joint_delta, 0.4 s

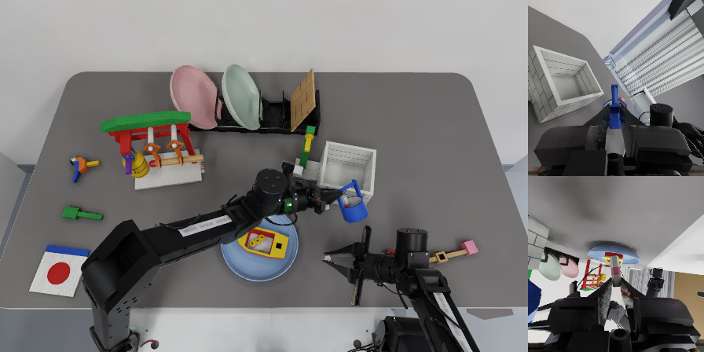R joints -5 49 19 -29 -61 114, 178 -164 101, 29 84 -47, -96 25 -15, 15. L joints -51 113 70 29 25 -44, 308 -178 176, 26 -94 -22, -56 -33 76, 14. Camera -3 -9 880, 45 -1 -89, 0 -100 1

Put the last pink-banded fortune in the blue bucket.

R511569725287544537485 L500500500500500500486
